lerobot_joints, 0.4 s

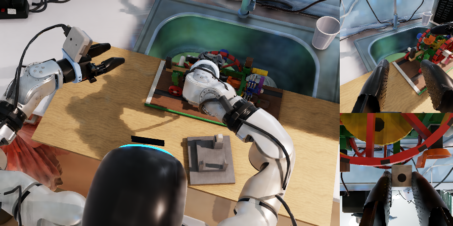R joints -82 -32 68 20 -68 -12 62, 452 -60 147, 85 -11 -52, 13 99 0, 24. L joints -66 84 -61 7 -88 14 -28, 390 160 194, 70 -65 -28, -67 -74 5, 42. Camera -90 -50 860, 47 8 -88, 16 -99 0
{"right_j1.pos": -82.5, "right_j2.pos": -32.3, "right_j3.pos": 68.3, "right_j4.pos": 19.6, "right_j5.pos": -68.2, "right_j6.pos": -12.3, "right_j7.pos": 62.0, "right_grip.pos": 31, "left_j1.pos": -65.9, "left_j2.pos": 83.8, "left_j3.pos": -60.7, "left_j4.pos": 7.2, "left_j5.pos": -87.7, "left_j6.pos": 14.2, "left_j7.pos": -28.1, "left_grip.pos": 54}

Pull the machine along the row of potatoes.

{"right_j1.pos": -83.8, "right_j2.pos": -27.6, "right_j3.pos": 69.0, "right_j4.pos": 24.6, "right_j5.pos": -68.0, "right_j6.pos": -12.7, "right_j7.pos": 62.0, "right_grip.pos": 0, "left_j1.pos": -65.9, "left_j2.pos": 83.8, "left_j3.pos": -60.7, "left_j4.pos": 7.2, "left_j5.pos": -87.7, "left_j6.pos": 14.2, "left_j7.pos": -28.1, "left_grip.pos": 54}
